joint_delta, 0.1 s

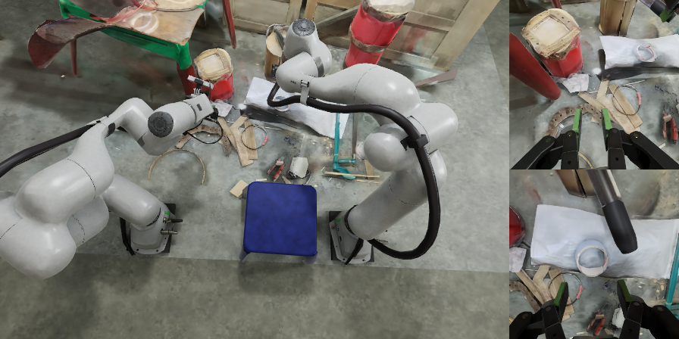R joints 37 6 -6 -116 -5 132 38, 534 -115 270, 18 3 -98, -3 -100 -4, 68. L joints -27 -46 -9 -171 19 164 -32, 359 181 327, 64 -21 -74, -31 -95 0, 30. Camera -232 3 1274, 35 0 -94, 4 -100 2

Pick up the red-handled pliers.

R514461504443497513551501 L500500500500500500500499
